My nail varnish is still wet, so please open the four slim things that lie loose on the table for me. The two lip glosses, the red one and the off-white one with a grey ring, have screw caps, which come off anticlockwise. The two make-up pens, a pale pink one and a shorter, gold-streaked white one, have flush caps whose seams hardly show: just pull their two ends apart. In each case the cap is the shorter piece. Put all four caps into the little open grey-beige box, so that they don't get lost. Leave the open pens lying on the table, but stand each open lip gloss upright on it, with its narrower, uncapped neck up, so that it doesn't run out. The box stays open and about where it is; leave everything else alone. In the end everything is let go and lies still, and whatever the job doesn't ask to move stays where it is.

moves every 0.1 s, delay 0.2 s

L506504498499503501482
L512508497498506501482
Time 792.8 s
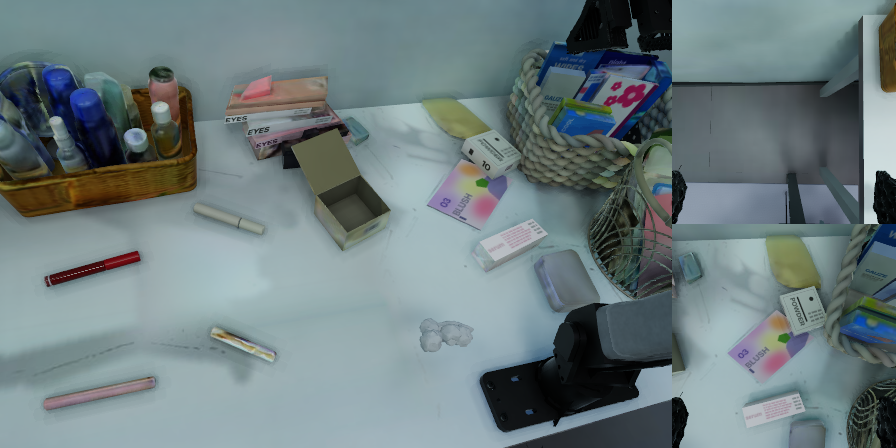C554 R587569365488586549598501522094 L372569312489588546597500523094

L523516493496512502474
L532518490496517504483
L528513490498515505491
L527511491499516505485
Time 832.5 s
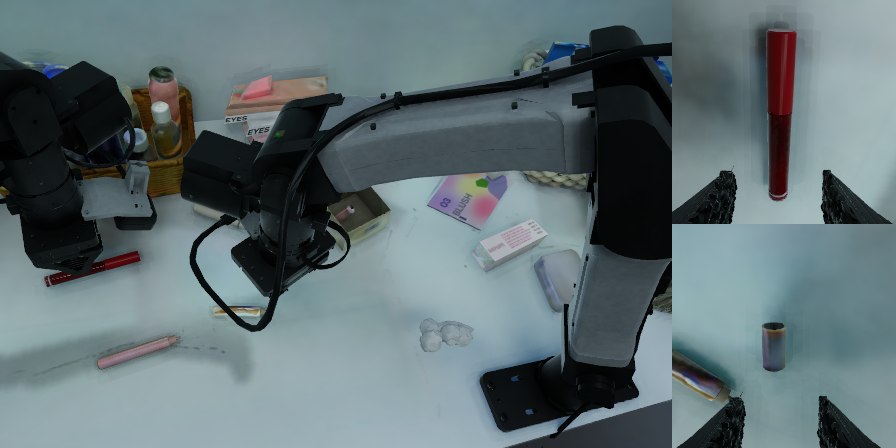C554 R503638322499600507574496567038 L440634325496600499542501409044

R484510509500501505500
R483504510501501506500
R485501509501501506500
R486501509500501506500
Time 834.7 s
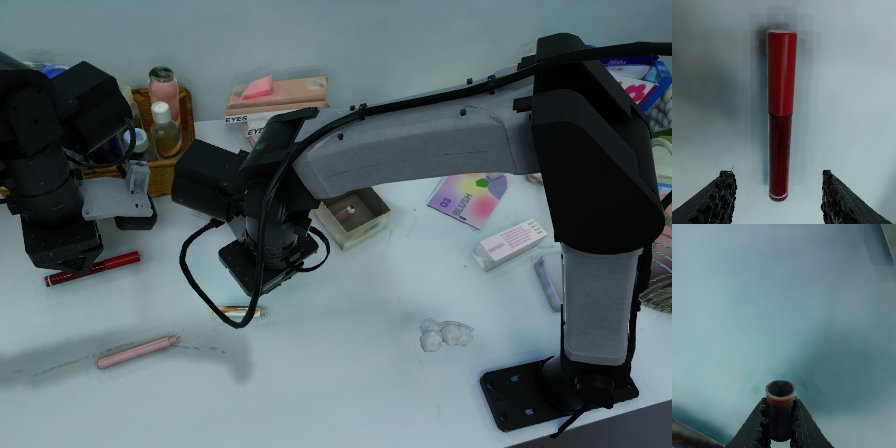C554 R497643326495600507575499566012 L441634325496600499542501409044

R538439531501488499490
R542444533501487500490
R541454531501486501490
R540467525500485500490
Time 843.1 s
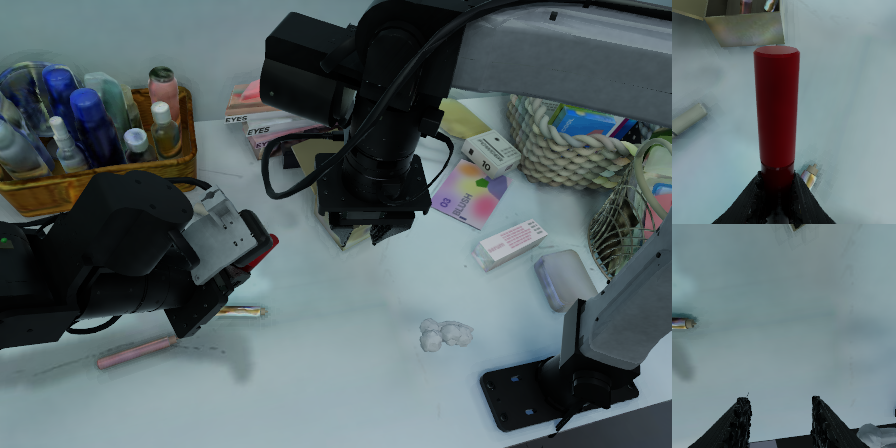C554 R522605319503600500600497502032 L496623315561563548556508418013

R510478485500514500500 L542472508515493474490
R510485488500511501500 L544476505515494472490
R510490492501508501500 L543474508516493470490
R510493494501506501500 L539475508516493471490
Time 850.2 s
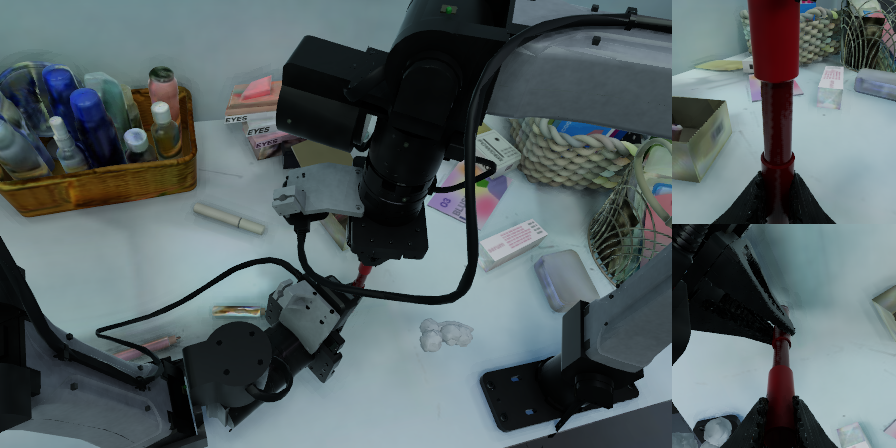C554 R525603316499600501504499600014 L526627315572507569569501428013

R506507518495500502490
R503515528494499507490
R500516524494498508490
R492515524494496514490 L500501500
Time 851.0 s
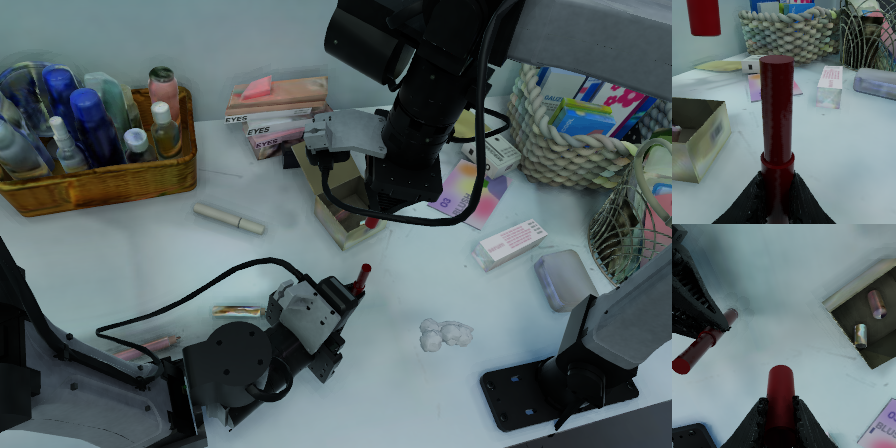C554 R529607333488599496508505600014 L526627315572507569569502427013

R480517530495495522490 L500510499
R480518526495494521490 L500511500
R480520521494494519490 L500512500
R481521516494494516490 L500510500
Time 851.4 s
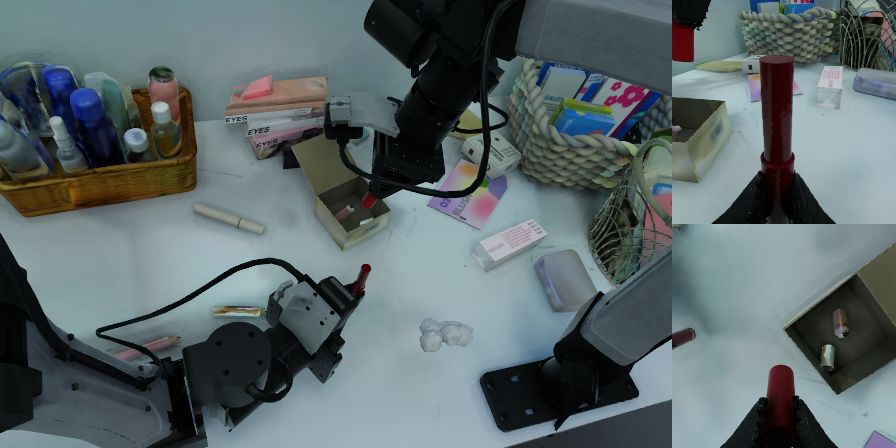C554 R529612344472596494507508599014 L526627315572507569569502427013

R481519512494495514490 L500508500
R482515509495496512490 L500507500
R484511506496496511490 L500507500
R486511504495497509490 L500507500
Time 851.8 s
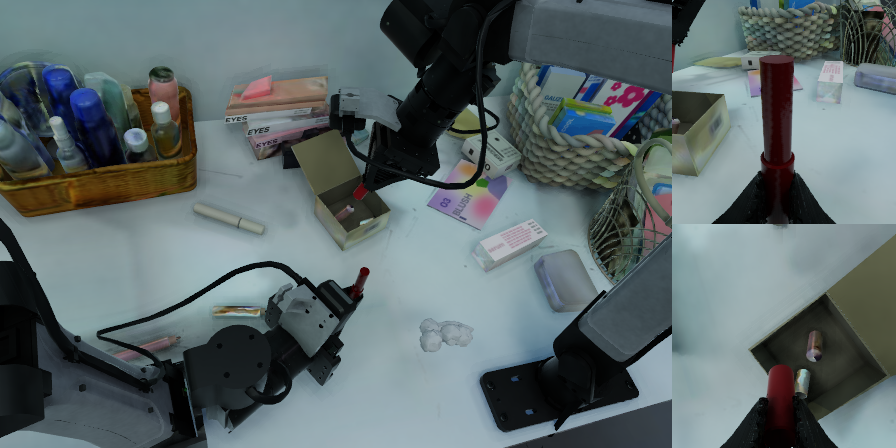C554 R528617350462592492504511599014 L526628315572507569569502427013

R488511503495497508490 L500508500
R488512503494498508490 L501508500
R489513502494498508490 L501507500
R489513502494498508490 L501503500
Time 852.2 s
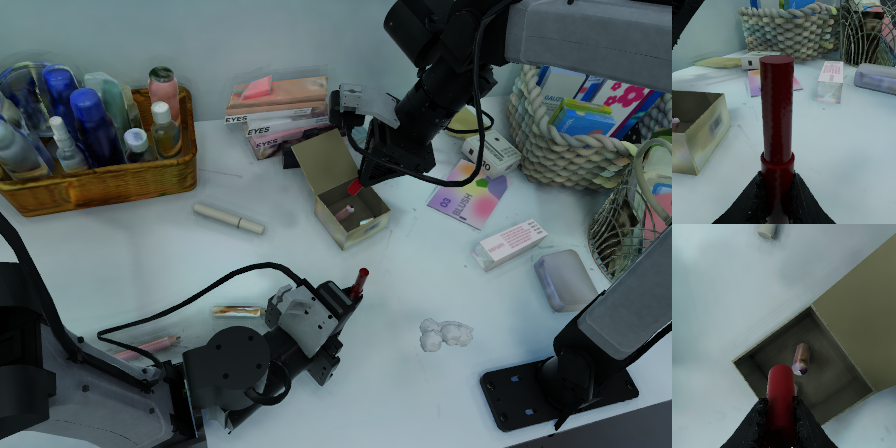C554 R527619353458590491503511599014 L526631315572507569569502427013

R489511500495498507490 L502498500
R489509498495498506490 L502497500
R490507496495498505490 L501499500
R490506496495498504490
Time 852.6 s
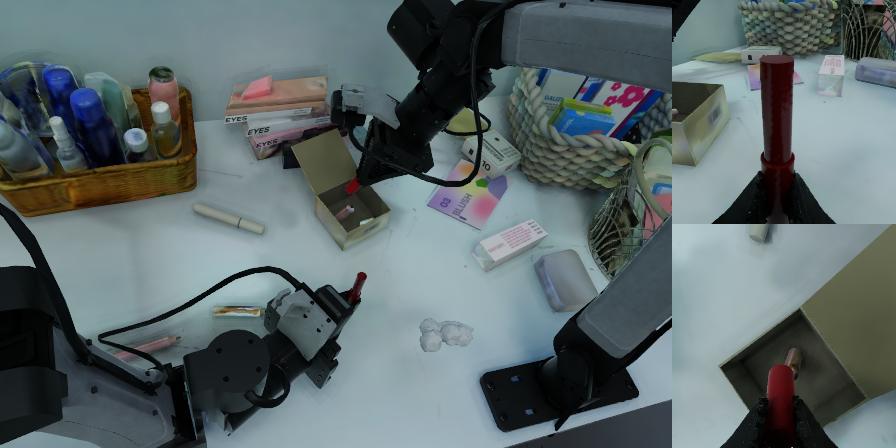C554 R527620354455589491503512599014 L526631315572506569569501427013

R491507496495498504490
R491507496495498504490
R492505496496498504490
R495502497497499503490
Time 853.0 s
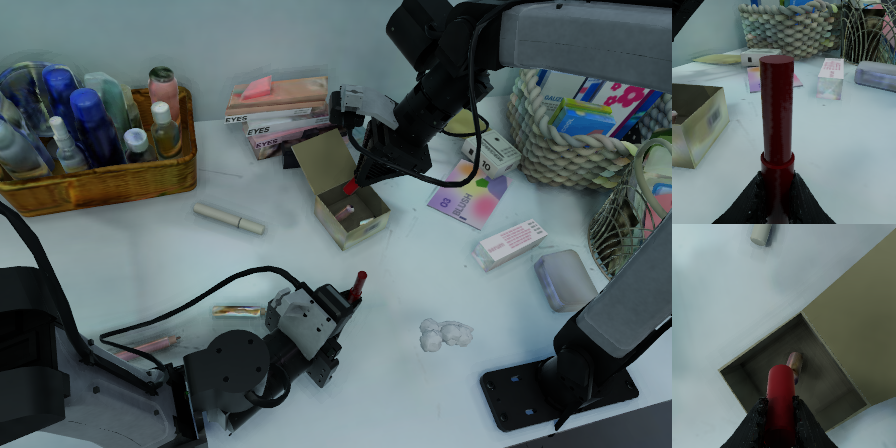C554 R526621354454588488502514599014 L526631315573506569569500427013

R497500498
hold
hold
hold
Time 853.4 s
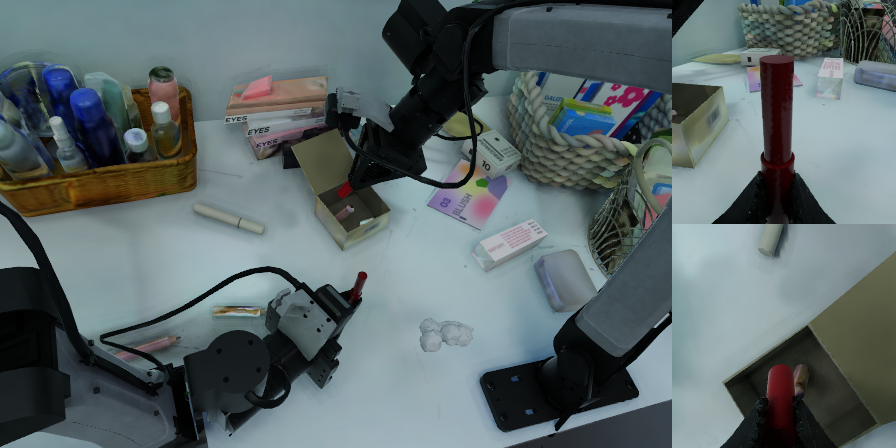C554 R524622353451586486500516599014 L526631315573506569569500427013

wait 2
R503507497 L500504501
R504514495 L500509501
R505520493 L500508500500500500528
R504518495 L500505500500500500528
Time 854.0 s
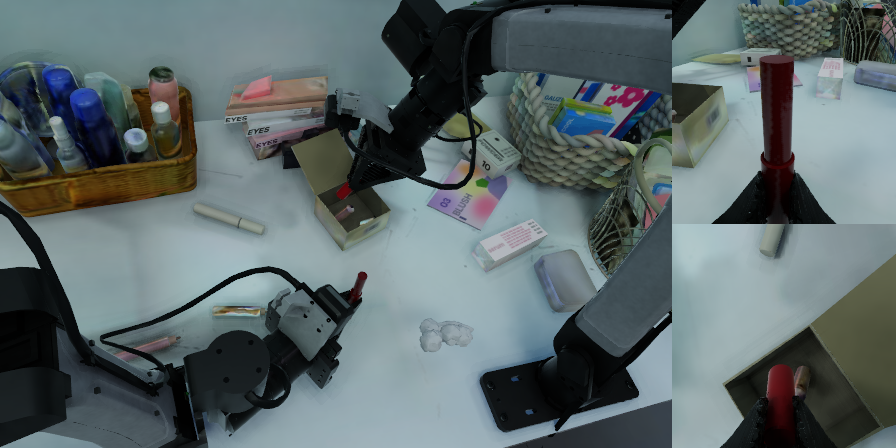C554 R525625352452587484500518598014 L526632315573506569569500427015

R501514499503500501490 L499503500500500501521
R499512501503500502490
R497509503503500502490 L496498497500500500507
R497508503503500501490 L493494494500500500507
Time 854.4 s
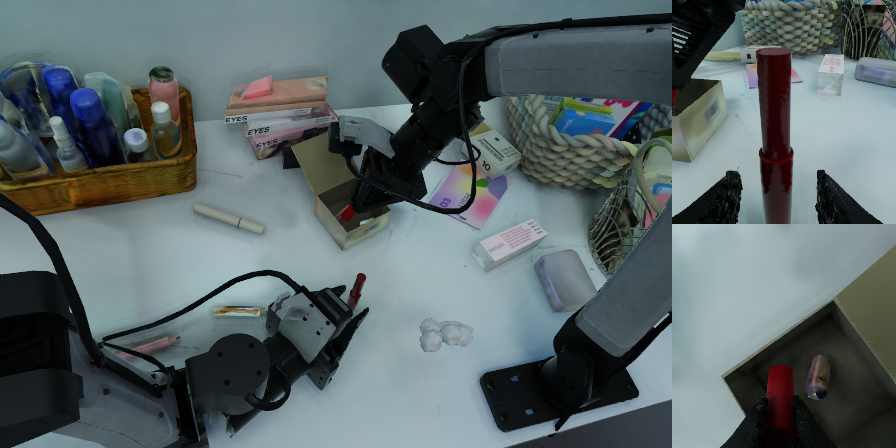C554 R527631350453587484500518598014 L526633315573506569569500427041

R497504503502500501514 L485486486500500501505
R498503501501500500511 L477477479
R499501500501500500509 L480468483
L479454485502500497500
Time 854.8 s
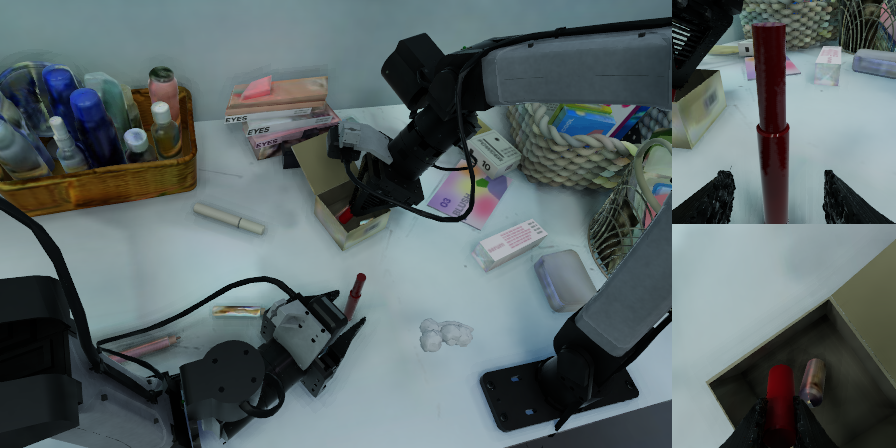C554 R526632351452586486500517599025 L522634310574510567567502426047

L473454488501499499500
L472465490
R501493500 L474476498500502509500
R503486501 L474490505498504517500
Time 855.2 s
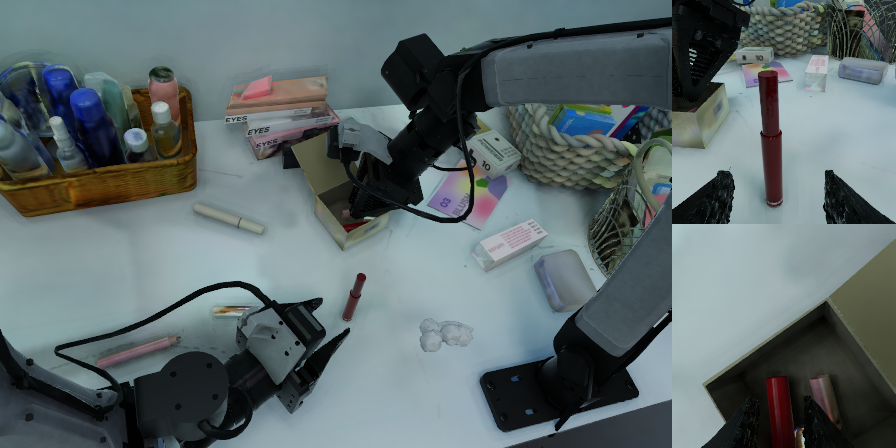C554 R526633351452586486500516599025 L517623306575507566566501425047

R505471502 L471503511497507524500
R506456502 L470507515496509527500
R506455504 L476513510496509524500
R507456502 L476519505495511527500
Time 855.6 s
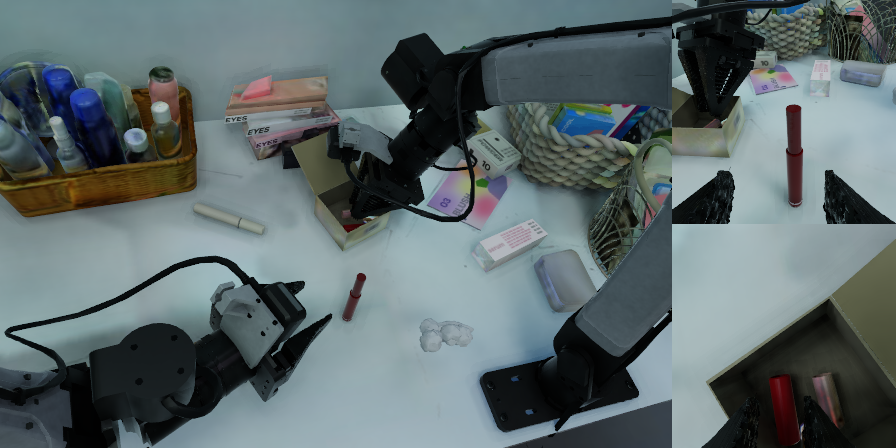C554 R526630351452587485500518598025 L510617309576516563563507423047

R509463498 L475521504495513529500
R507471497 L473517510495514531500
R506476498 L474510516495514531500
R504480498 L478506516495515530500
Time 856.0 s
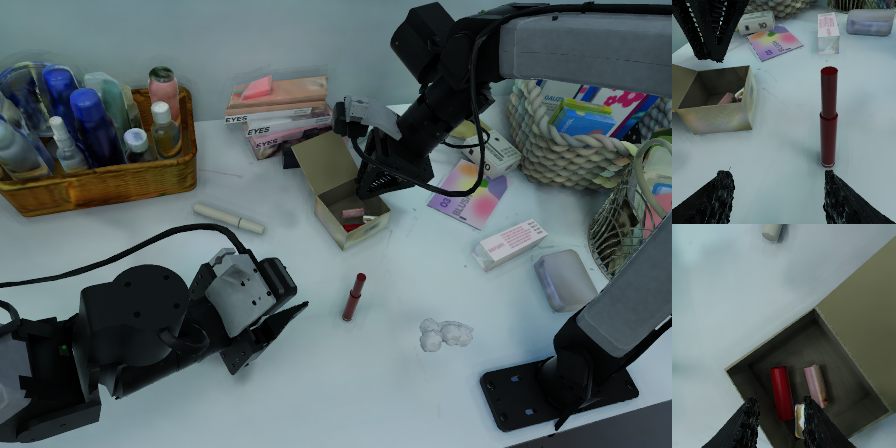C554 R528622352452587485500517599025 L503622315574539555552518416047

R503481499 L478509513495516531500
R502481501 L475512511494516532500
R502481501503500502500 L472514511493516533500
R502483501503500502500 L471516511492516533500
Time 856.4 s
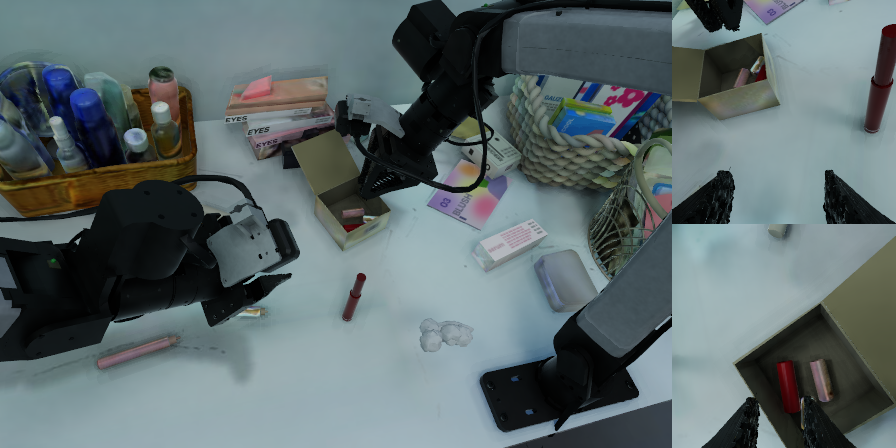C554 R528621351453587485500518598025 L500621324568556546537528411047

R502490500 L469523510491516534500
R501497500 L466532507489515536500
L464533505488515536500
R500502501 L463529504488515536500
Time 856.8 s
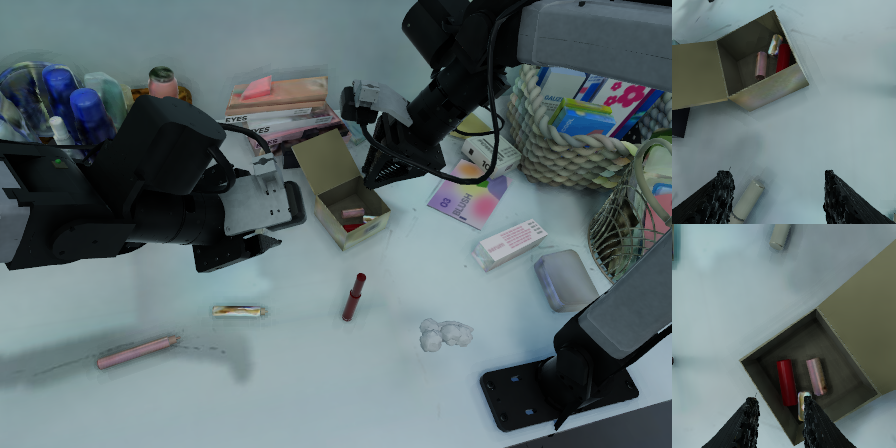C554 R528617351451586487500515599025 L497620333559570540521534408047

R499502501 L461524505488515535500
R499502501 L458522504488514535500
R499502501 L454522504488514536500
R499502501 L451522503488513537500
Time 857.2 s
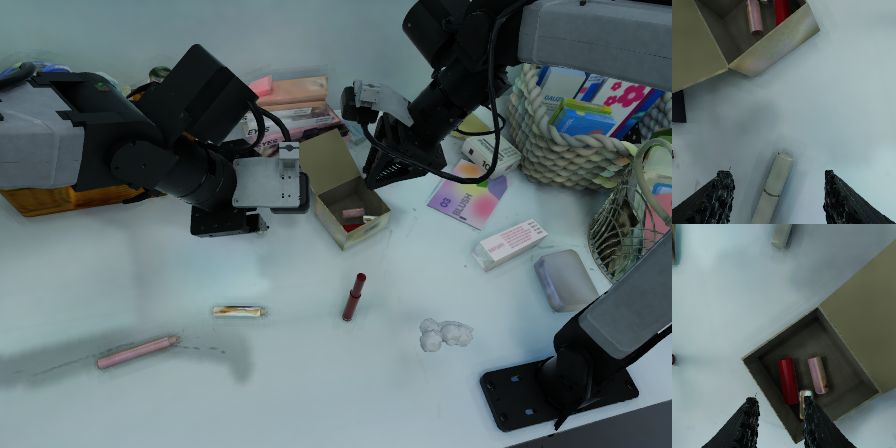C554 R529617351451586487500515599025 L494623342541586530499533406047

R499502501 L450522501488513537500
R499502501 L454519493489510531500
R499502501 L456521490489508528500
R499502501 L459520489489507525500
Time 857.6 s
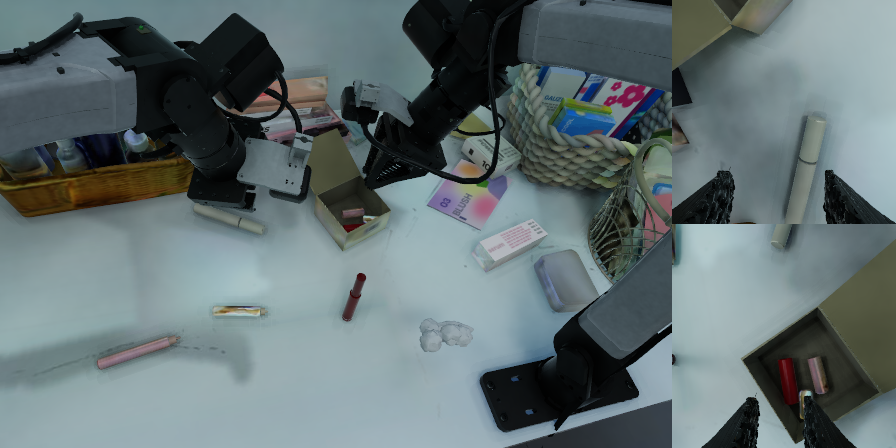C554 R529617351451586487500515599025 L489626348522594525482529406047

R499502501 L464519494490506523500
R499502501 L466518493491505520500
R499502501 L467517489491503517500
L470515487492502514500
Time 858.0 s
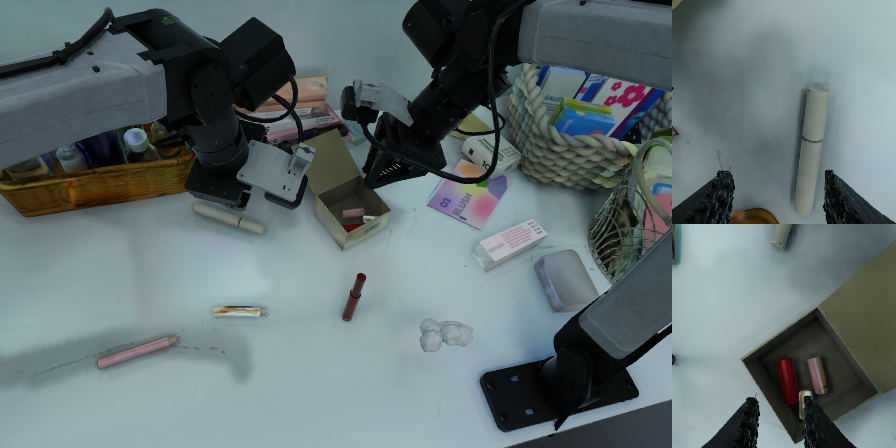C554 R529617352451586486500515599025 L486629350512597522474525407047

L474514489493502512500
L477515490493501511500
L478518490493501511500
L478516490493501510500
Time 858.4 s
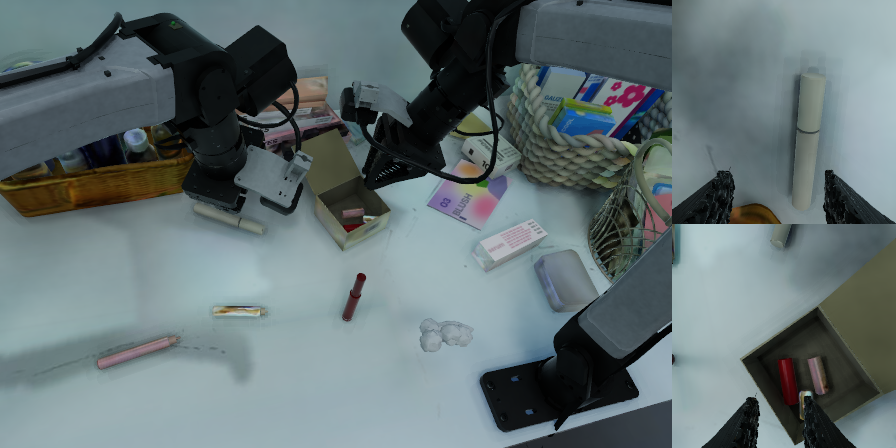C554 R529617352452586486500516599025 L485631350509597521472523407047

L479511490493501509500
L479507490494501509500
L479507491494501509500
L479507491494501509500
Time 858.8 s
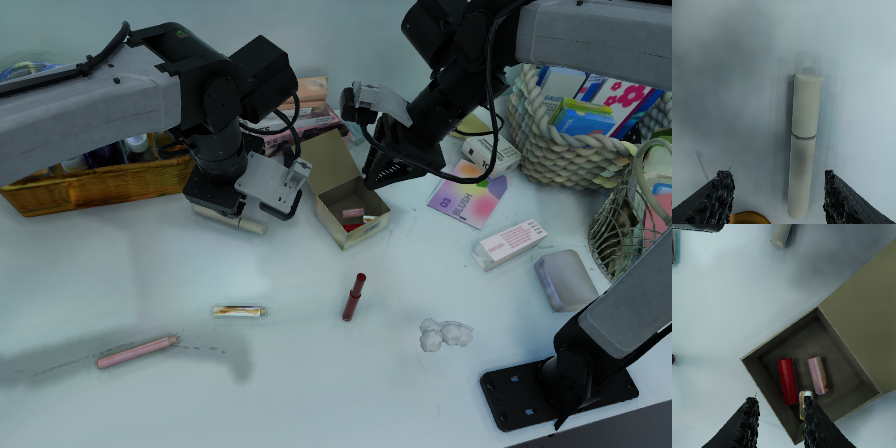C554 R529617352452586486500516599025 L485633350508598521472522407047

L479507490494501508500
L480506490494500508500
L483505490494500507500
L487504490495500505500
L493503492496500503500
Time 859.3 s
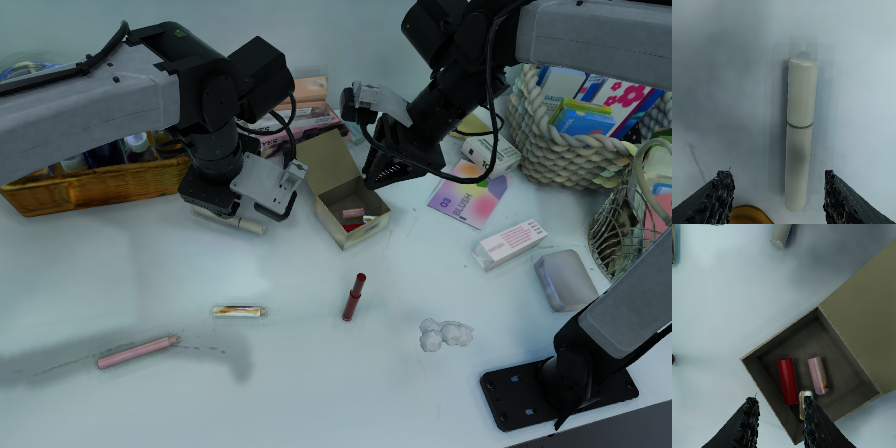C554 R529617352452586486500516599025 L481634349503598518470518406047

L497502495
L499501497
hold
hold
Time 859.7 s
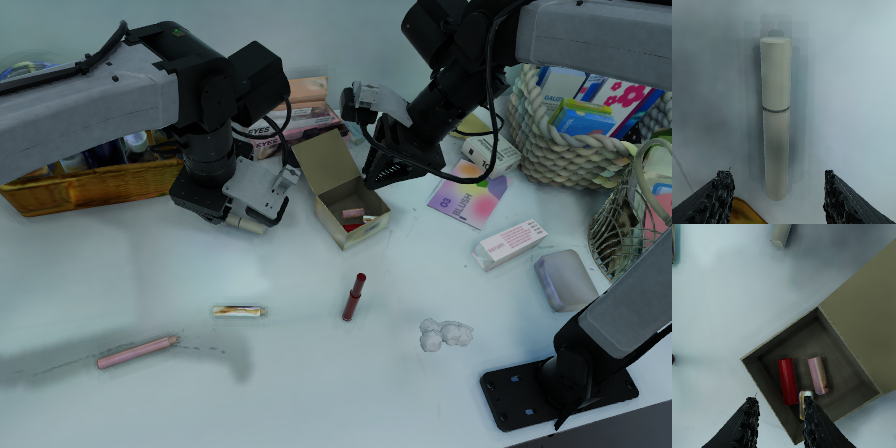C554 R529617352452586486500516599025 L479634348501599516470515406047

hold
hold
L504510503
L507519506501500500500
L508523507501501500495
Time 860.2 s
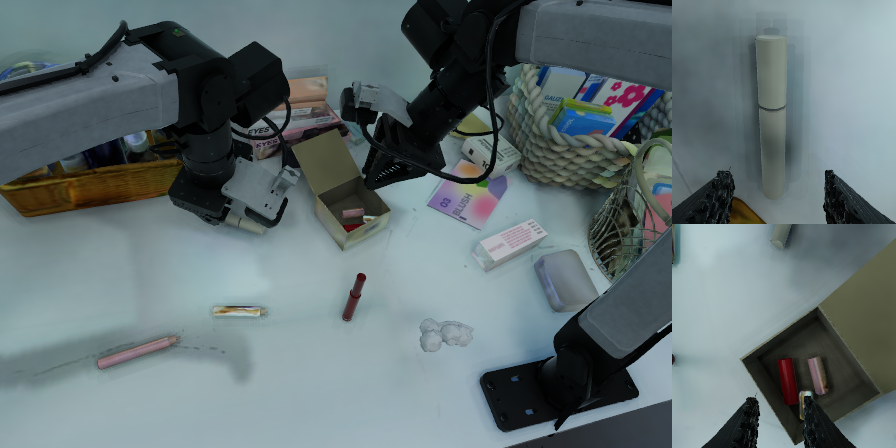C554 R529617352452586486500516599025 L479636347500599515470514406047

L510521508502501499495
L512513509504500497495
L512507509504500496500
L511504507504500497494
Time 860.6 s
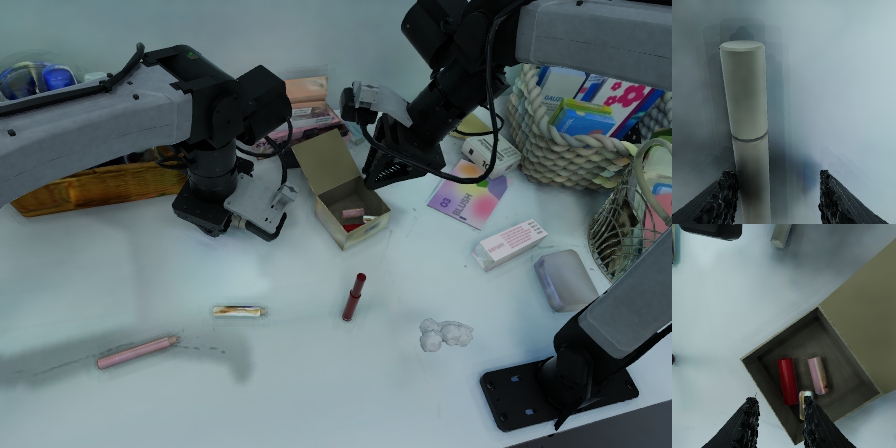C554 R529617352452586486500516599025 L479642347497599512469510405041

L509505505503501498495
L508504504503501498489
L508503505503500498492
L507503504502500498500
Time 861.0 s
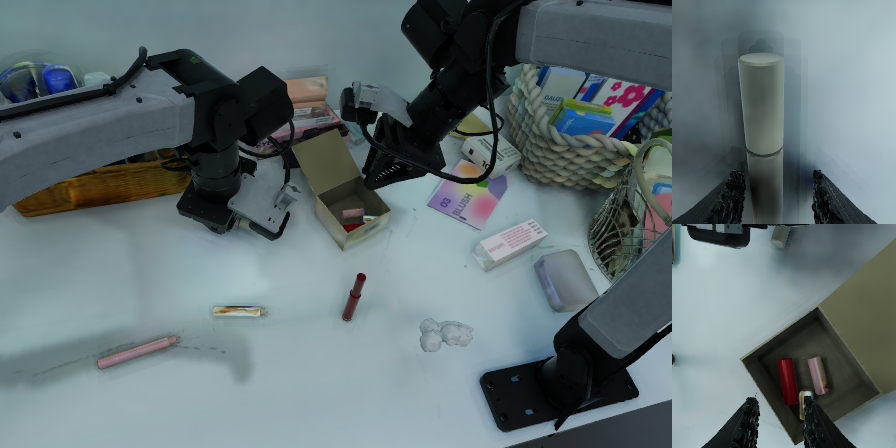C554 R529617352452586486500516599025 L480643348499599513470512406030

L507503504
L506503504
L506503505
R499499499499504499500 L505503505502500498495
R498497499498507498500 L505503505502500498495
R496493500496514496500 L504503502501500499492
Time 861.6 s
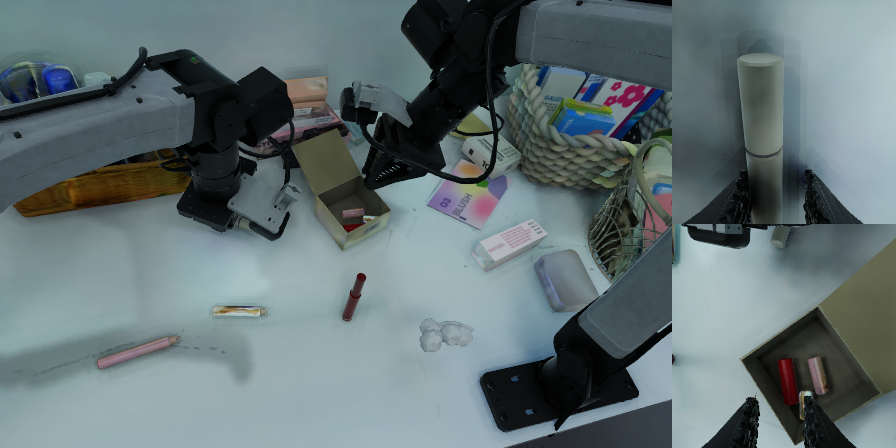C554 R529617352452586486501517599025 L481643349500599514470514406025

R494490500495520495500 L501503500500500500495
R493487501495525494505 L500503498499500501478
R494486501494528493505 L499503498499500501481
R495483503495529493500 L499497497499500501486
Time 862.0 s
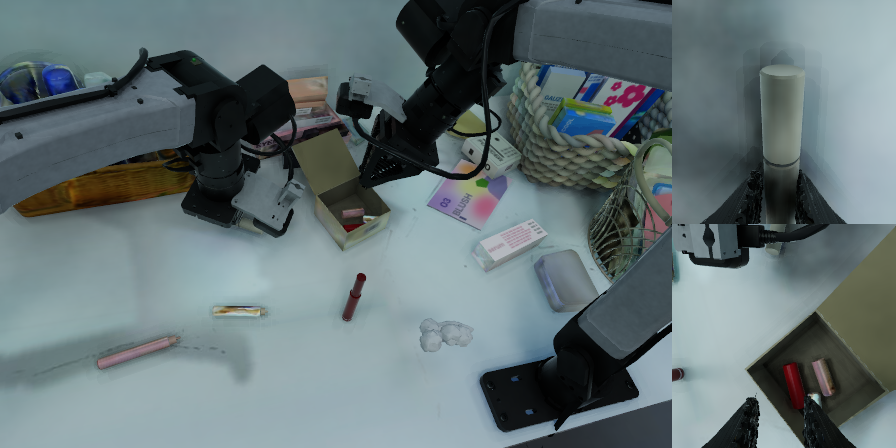C554 R526616351453588488518523596027 L482643350501599516470516406014

R495481504495530493500 L498491497499500501487
R497481502495531492500 L500483497500498497487
R498482501495531492500 L500474496500497493490
R500483500494532491505 L502471496502494486490
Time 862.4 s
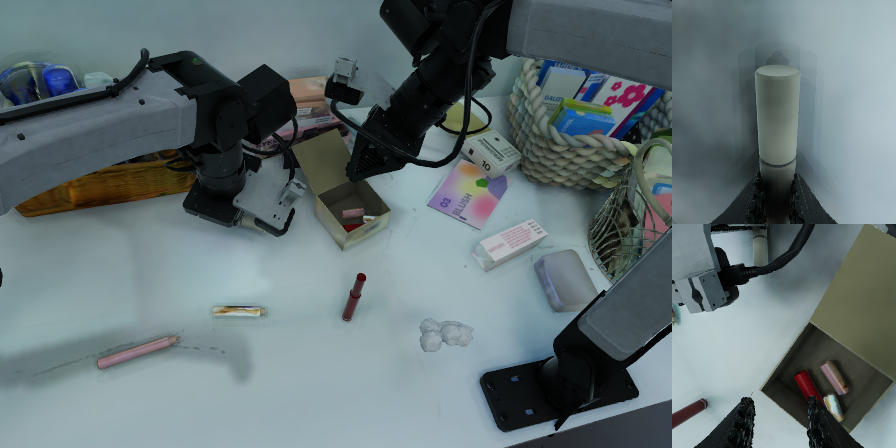C554 R522612352455589495543527586029 L482643351502599517470517406014

R501483500493532491505 L505467495503491479490
R501484500493532490500 L510463496504489473490
R502488500492532490500 L514460500504488469490
R501494499492532489500 L516457503505488467490
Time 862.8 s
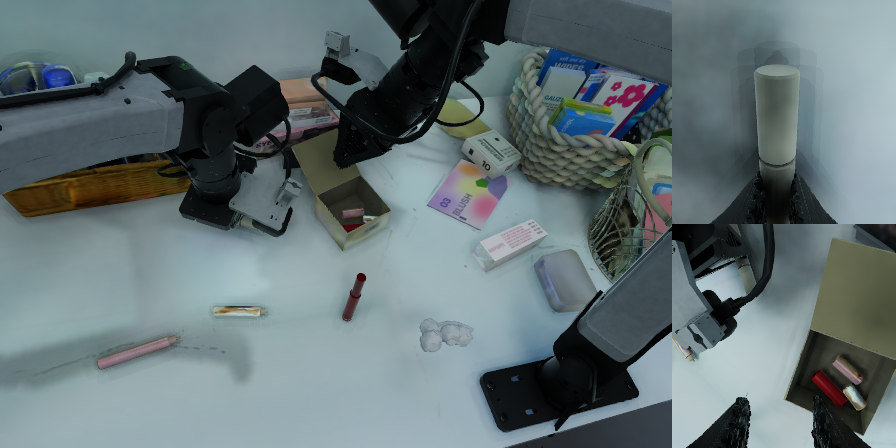C554 R519606352458591500563529572033 L482642349510598519477521405014

R501498499491532488500 L518456504506489466490
R500499499491532488500 L521454504507489465490
R499499500492532488500 L523453504507490464490
R499499500492532488500 L526452504508490464490
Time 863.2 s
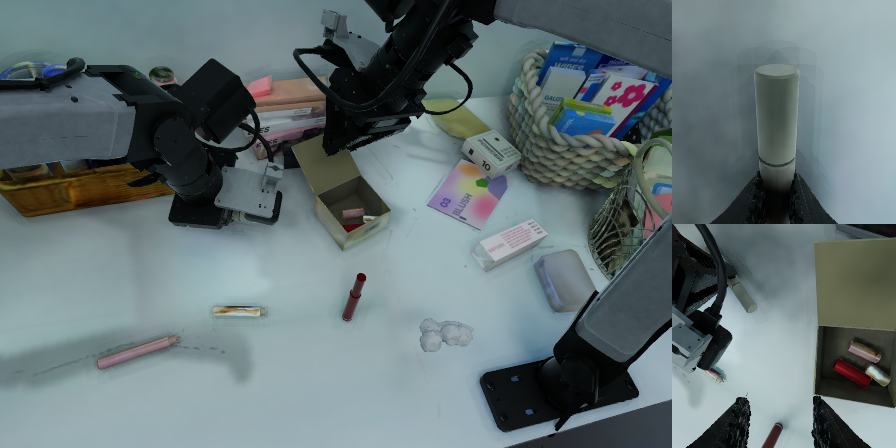C554 R515603351464593501581531550033 L482640348529593525494528404014

R499499499493532488500 L526452505508490464490
R499500499493532488500 L526451506509490464490
R500500498493532488500 L525450506509490464490
R499504499494527489500 L524449506509490464490
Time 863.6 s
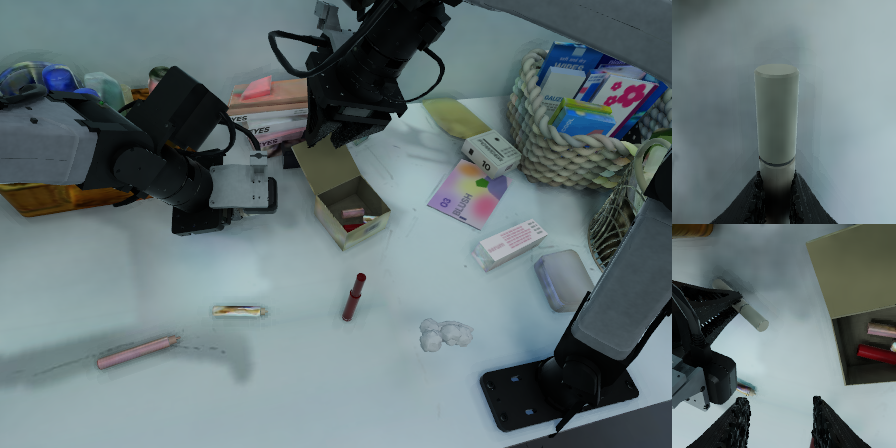C554 R510601351470595502593528523033 L487637348548581533513531406014

R498508499496522490500 L523448506509490464490
R498510499497516490500 L523447505510491464490
R497510499498513491500 L522446505510491464490
R499509500500510492500 L522447504510491465490
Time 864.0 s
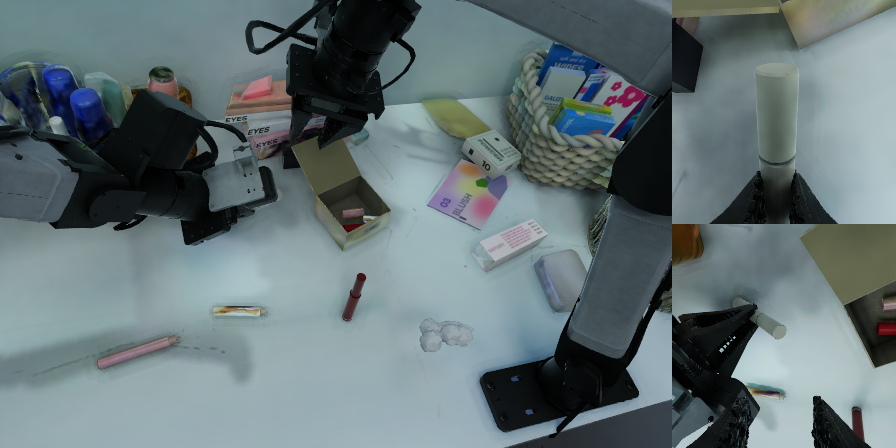C554 R506602350475597501597525501033 L490635349562565544533530410014

R502508500501507493500 L523448503511492465490
R506506501502505494500 L520450504511494472490
R505505503502503494500 L517454507511494474490
R504505503503503494500 L514461508510493476490
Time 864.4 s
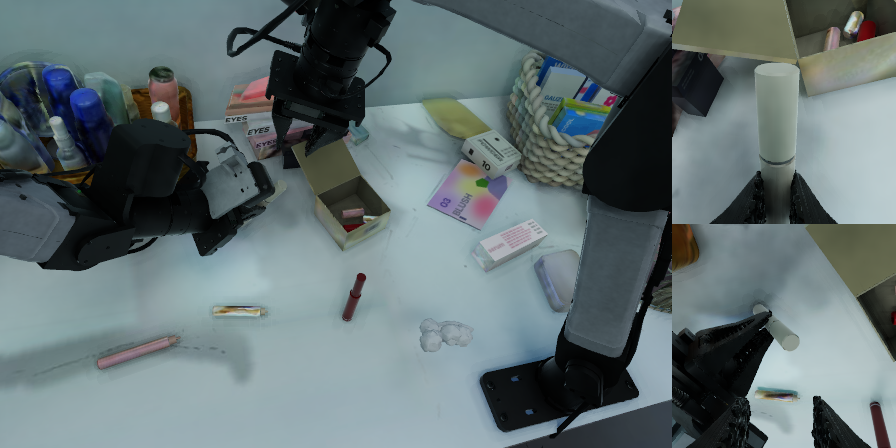C554 R503604350477597500597523495033 L495632348572547552547523415014

R503506503503502494500 L512465507510492476490
R503508502503502494500 L511468506509492479490
R502508502503502495500 L509466506509493480490
R503506503503502495500 L506462507509495483490
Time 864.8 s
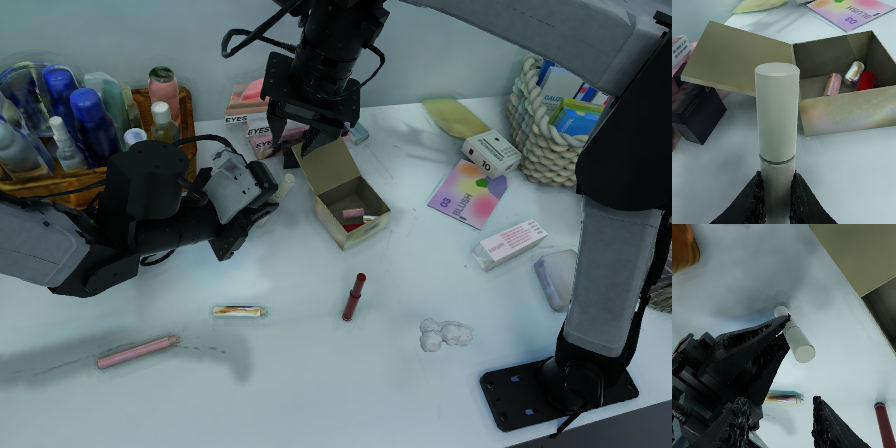C554 R502605350478598500597522494033 L499632348574534557555517418014

R504505504503502495500 L502462506508496487490
R504504505503502496500 L501465505507497490490
R505503505503502496500 L501468504506498492490
R506503504503502496500 L501470503506499493490
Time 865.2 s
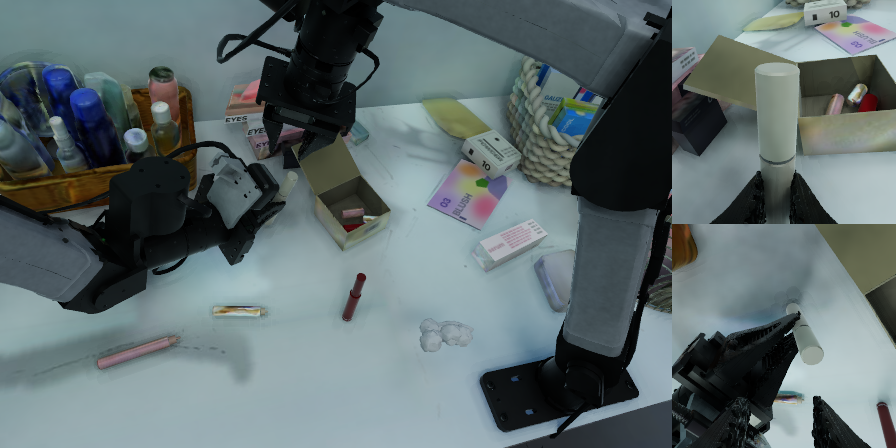C554 R501605349479598500598521494033 L501630350575526561559514421014

R506503504503502496500 L501471502506499493490
R505503504503502496500 L501473502505499494490
R504502502502501497500 L501477501504499495490
R503502500 L501480501503500497490
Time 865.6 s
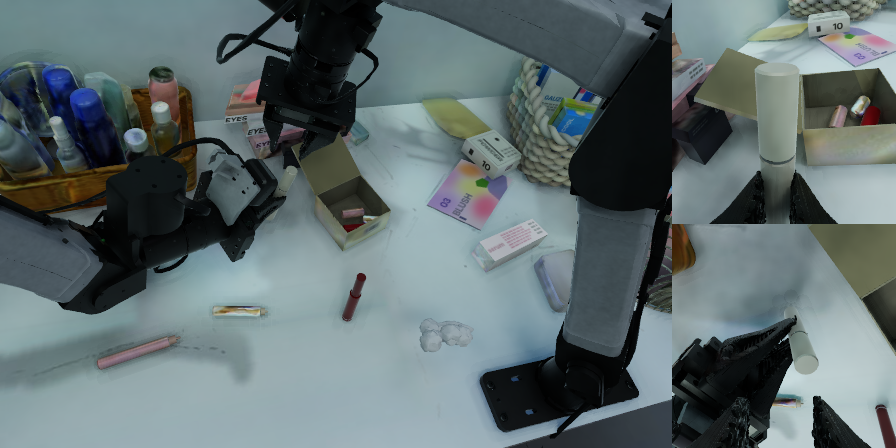C554 R502606350480598502598520493033 L501627350575523562561514422014

R502501499 L501482501503500498490
R502501499 L500485501502500498490
R502501499 L500491500
R501501499 L500498500
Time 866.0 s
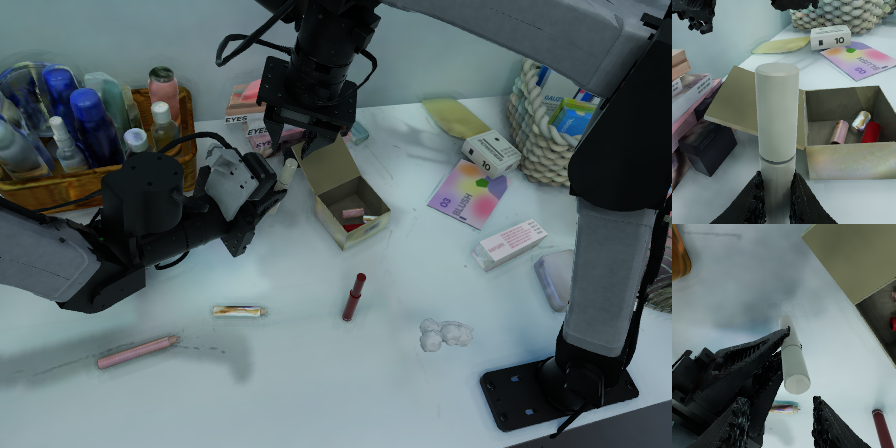C554 R502606351482598504598518493033 L501623350575519563561514422014

L500502500
L500503500
L500503500
L500503500
L500502500
L500502500
L500503500
L500502500
L500502500
R501505500 L500502500
R501509500 L500502500
R501513500 L500502500
R498514501 L500502500
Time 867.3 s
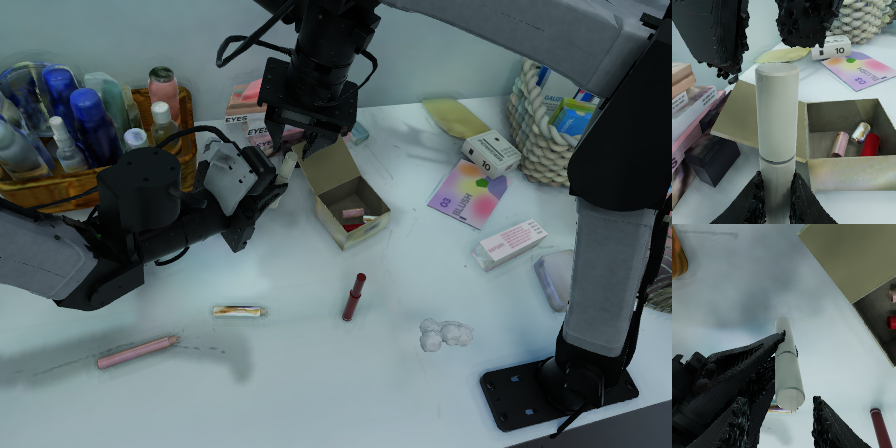C554 R503608350484599502598516493033 L501622350575518563561514422014

R496509503501500502496 L500502500
R493506504502500503500 L500502500
R494504504502500503492
R495505503501500503494
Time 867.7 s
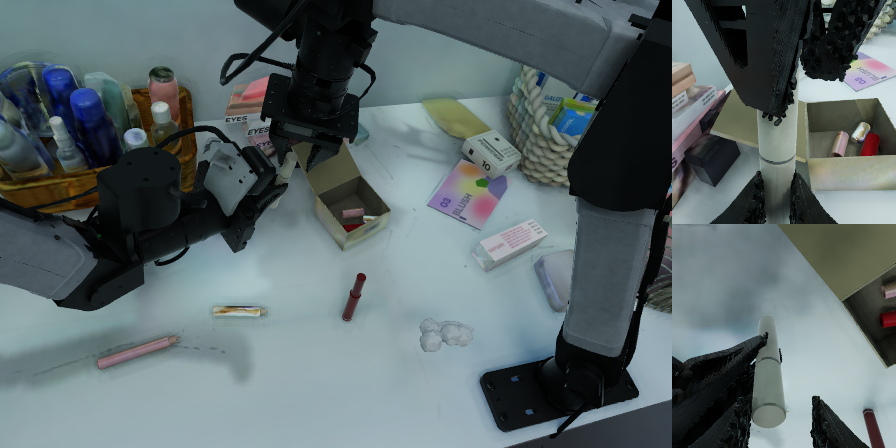C554 R504610350485599501599515492029 L501622350575519563561514422014

R496504502501500502492
R496503502501500502495
R496502502
R496502502
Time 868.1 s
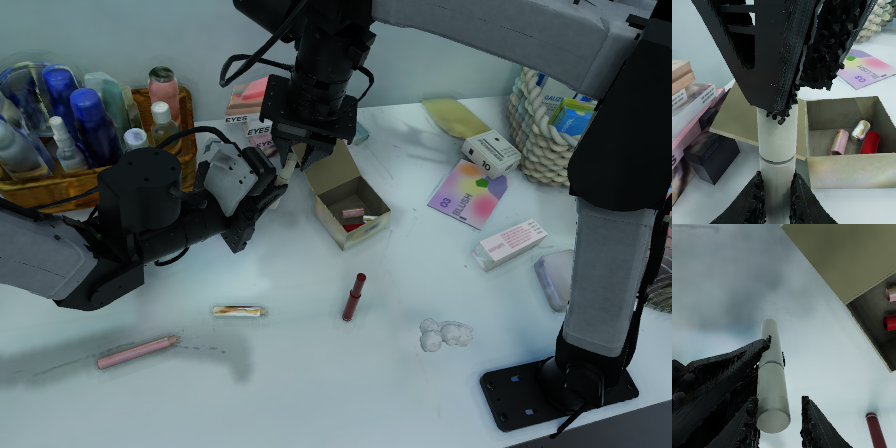C554 R503611350485599502599515492020 L501622350575519563561514422014

R497502502
R498500501
R498499501501500502480
R499499500501500501480
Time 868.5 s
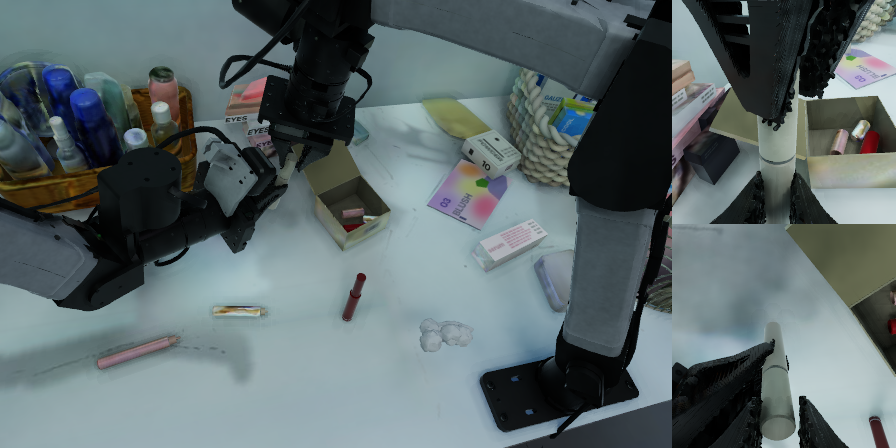C554 R503612350484599502598516493018 L501622350575519563561514422014

R500498500500500501486
R500497500501500501487
R500497500501500501487 L500498500
R500497500
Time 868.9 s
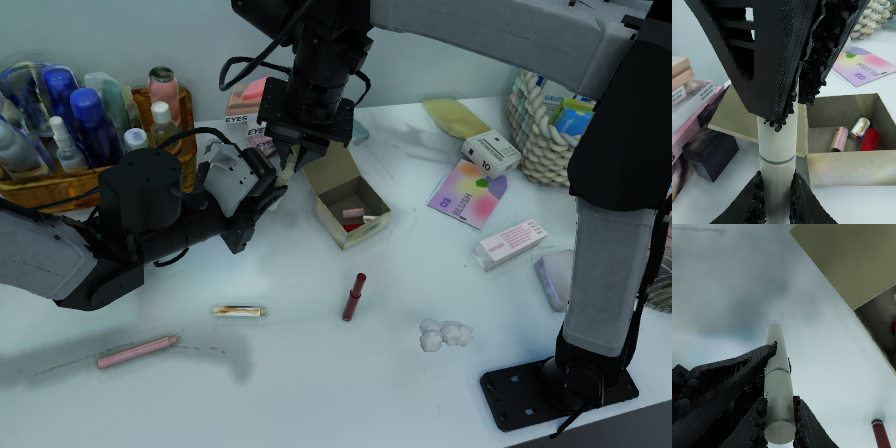C554 R503612350484599502598516493015 L501623350575520563561514422014

R500496500 L500498500
R500496500505476500490 L500497500
R500496500510453499490 L500498500
R500496500514433498490 L500497500
R501496500516422498490 L500498500
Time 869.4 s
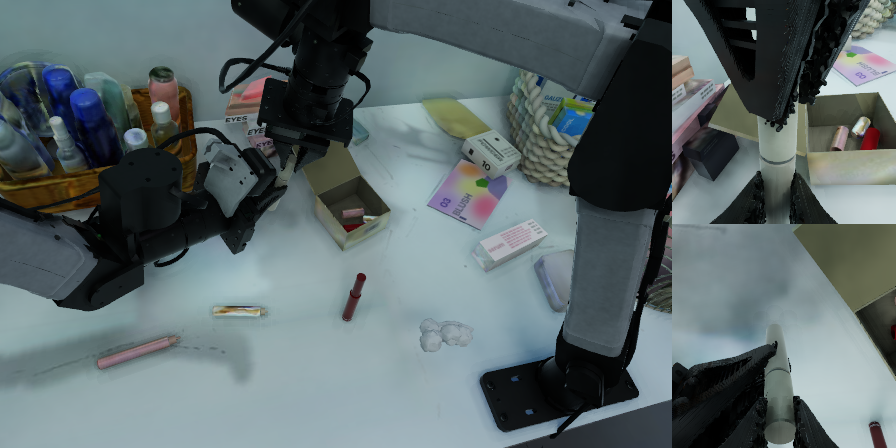C554 R502612351483599502598516514015 L501623350575520563562514423014

R501497499517416497490 L501498500
R501497499517414497490
R501497498517413497490
R501498498517412496490
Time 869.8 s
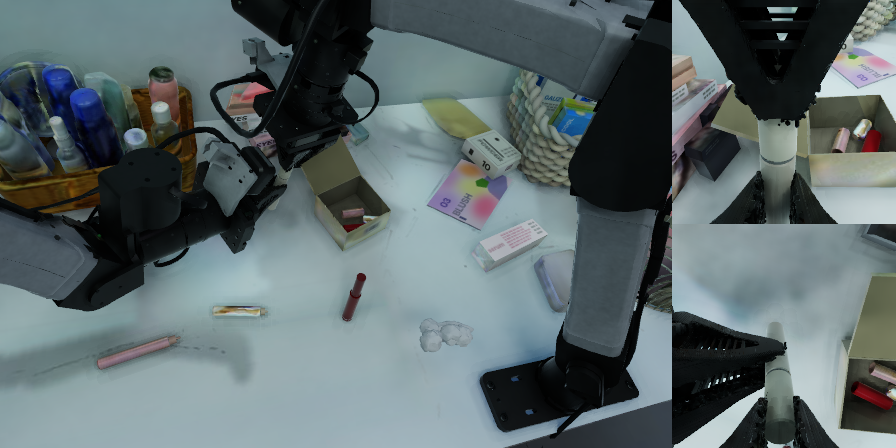C554 R502612351483598503561508579015 L501623351575519564563512423014

R501499498512435497490
R501499497508458498490
R502495497504477498490
R504490497502487499490
